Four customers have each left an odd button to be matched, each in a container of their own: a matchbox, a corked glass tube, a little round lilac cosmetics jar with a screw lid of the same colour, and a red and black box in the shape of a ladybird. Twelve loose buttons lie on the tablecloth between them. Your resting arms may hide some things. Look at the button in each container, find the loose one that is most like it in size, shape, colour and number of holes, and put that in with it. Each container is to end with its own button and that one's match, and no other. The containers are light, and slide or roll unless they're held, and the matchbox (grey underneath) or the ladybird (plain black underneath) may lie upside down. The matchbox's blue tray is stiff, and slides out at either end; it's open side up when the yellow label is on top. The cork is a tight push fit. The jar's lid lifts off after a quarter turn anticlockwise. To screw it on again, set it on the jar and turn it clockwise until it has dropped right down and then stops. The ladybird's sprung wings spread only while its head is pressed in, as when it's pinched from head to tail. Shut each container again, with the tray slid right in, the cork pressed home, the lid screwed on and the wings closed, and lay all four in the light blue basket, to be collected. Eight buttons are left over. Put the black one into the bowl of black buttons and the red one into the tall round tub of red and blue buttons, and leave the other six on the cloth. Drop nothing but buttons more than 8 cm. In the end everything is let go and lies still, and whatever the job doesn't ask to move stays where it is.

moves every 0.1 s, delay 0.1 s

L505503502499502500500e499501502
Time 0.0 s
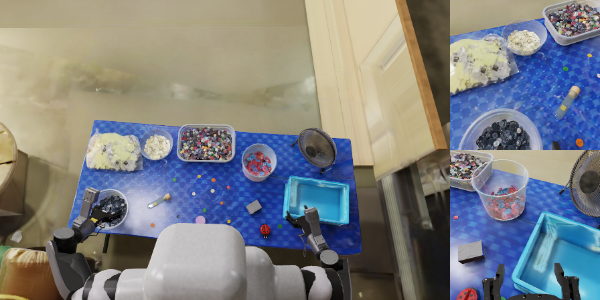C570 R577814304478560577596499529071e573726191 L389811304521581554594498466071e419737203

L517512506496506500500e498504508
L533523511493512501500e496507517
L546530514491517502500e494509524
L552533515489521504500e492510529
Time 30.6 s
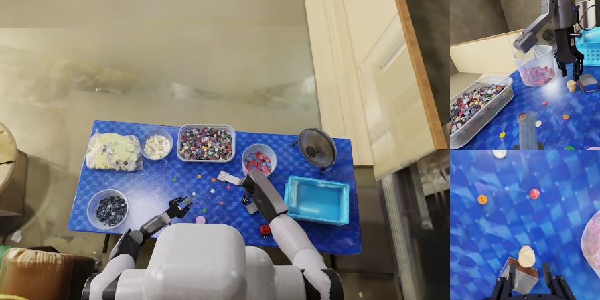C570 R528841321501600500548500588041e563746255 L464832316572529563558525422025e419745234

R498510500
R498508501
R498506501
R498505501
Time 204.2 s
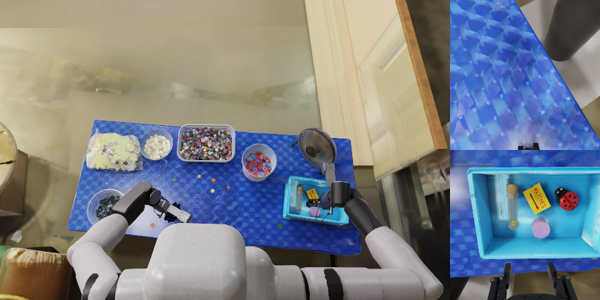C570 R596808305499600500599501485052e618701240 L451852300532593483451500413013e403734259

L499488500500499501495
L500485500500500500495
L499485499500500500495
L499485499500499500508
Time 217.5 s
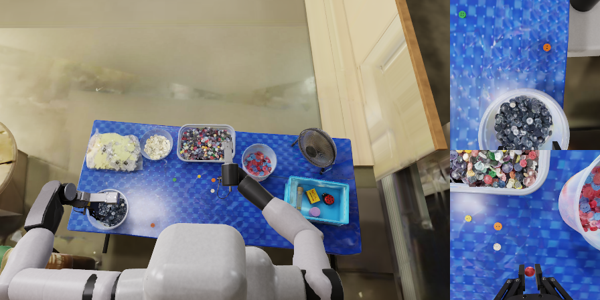C570 R509819337499598518600501500014e567740268 L377820305517599500501500400070e375707240

R604459571524523497500e544494483
R595459557521519496500e537493485
R545479523509508498500e517496492
R509496503
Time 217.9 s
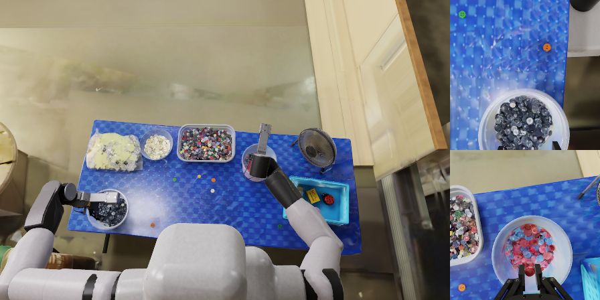C570 R541806358510591541597500477014e577738264 L377820305517599500501500400070e375707240

hold
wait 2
R499511500e497502500
R499532500e492504499
R500538498e490505499
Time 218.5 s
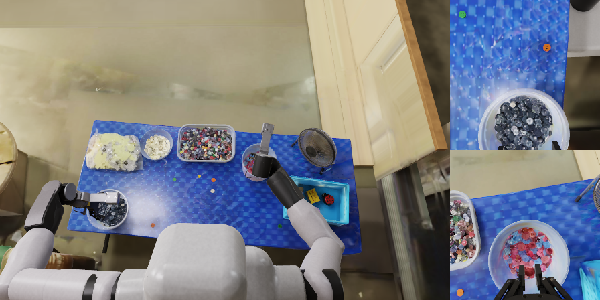C570 R542808359510590542597501477014e578738264 L377820305517599500501500400070e375707240

R500523495e494503499
R500506498
hold
hold
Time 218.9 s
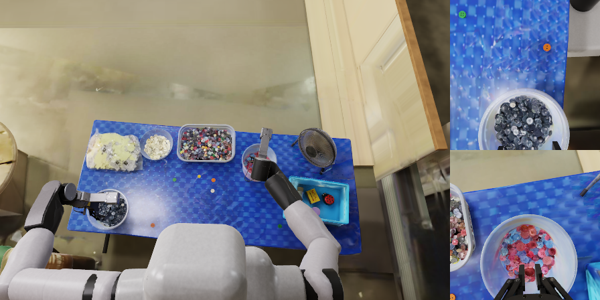C570 R542816358510591541597500476014e576739263 L377820305517599500501500400070e375707240

hold
R500500500500500500540
R500500500500500500540
R500500500500500500540
R500500500500500500526
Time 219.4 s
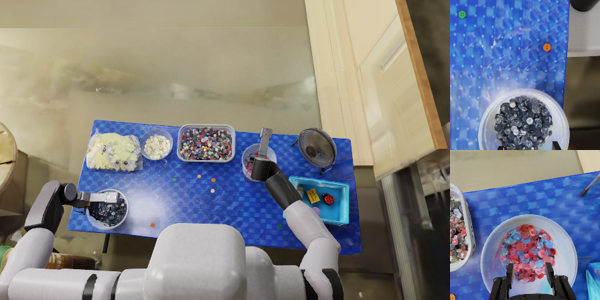C570 R542816358510591541597500477057e576739263 L377820305517599500501500400070e375707240

R500500500500500500514
R500500500500500500505
hold
hold
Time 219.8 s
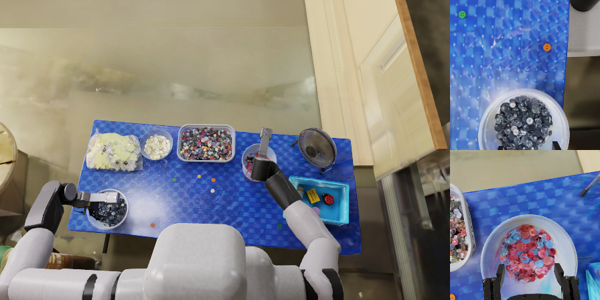C570 R542816358510591541597500477070e576739263 L377820305517599500501500400070e375707240

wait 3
R500480500
R500460500
R500470503
R501490502
hold
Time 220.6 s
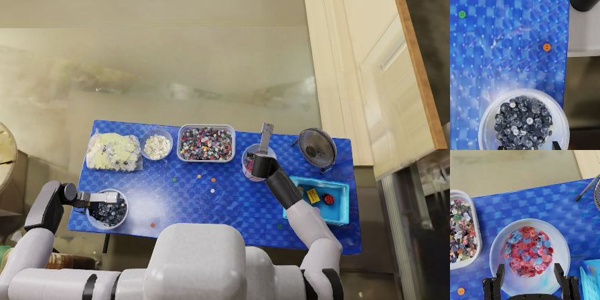C570 R541806359510590542597501476070e577739263 L377820305517599500501500400070e375707240

R502500499
hold
hold
hold
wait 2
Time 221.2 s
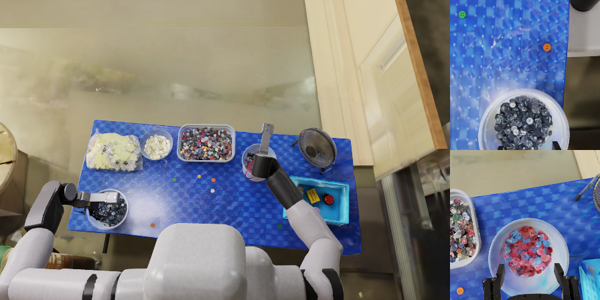C570 R541806358510590541597500477070e577739263 L377820305517599500501500400070e375707240

hold
hold
hold
hold
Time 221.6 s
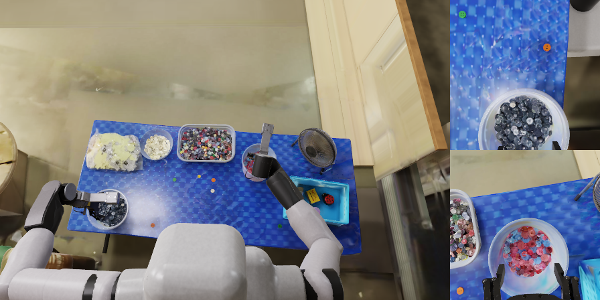C570 R541806358510590541597500477070e577739263 L377820305517599500501500400070e375707240

hold
hold
hold
hold
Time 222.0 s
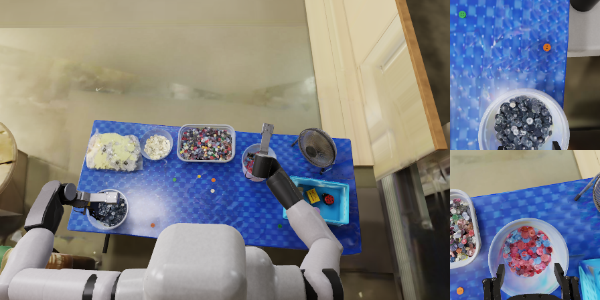C570 R541806358510590541597500477070e577739263 L377820305517599500501500400070e375707240

hold
hold
hold
hold
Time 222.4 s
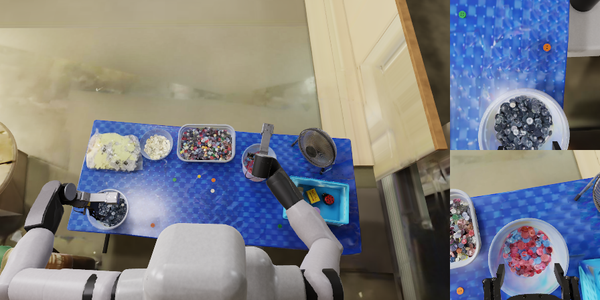C570 R541806358510590541597500477070e577739263 L377820305517599500501500400070e375707240

done
